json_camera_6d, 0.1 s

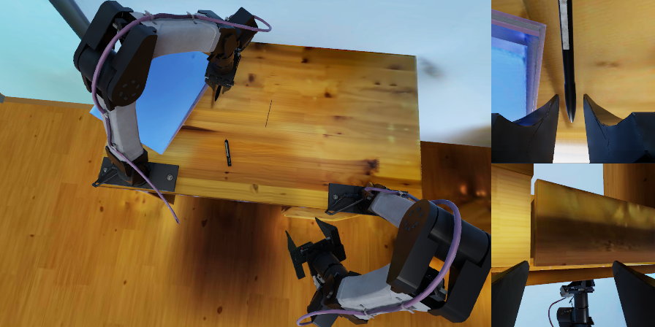R 158 181 769, -25 -31 92, -92 38 -12, 87. L -78 -227 839, -7 3 100, 96 29 6, 25. Camera 768, 0 -26 -97
{"right": {"position": [0.158, 0.181, 0.769], "rotation": [0.314, 0.873, 0.374, -0.917, 0.381, -0.118], "gripper": 0.087}, "left": {"position": [-0.078, -0.227, 0.839], "rotation": [0.287, -0.957, 0.050, 0.955, 0.290, 0.058], "gripper": 0.025}}

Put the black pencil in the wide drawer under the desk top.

{"right": {"position": [0.159, 0.180, 0.776], "rotation": [0.360, 0.825, 0.436, -0.884, 0.451, -0.123], "gripper": 0.087}, "left": {"position": [-0.080, -0.224, 0.843], "rotation": [0.283, -0.957, 0.060, 0.956, 0.287, 0.066], "gripper": 0.024}}
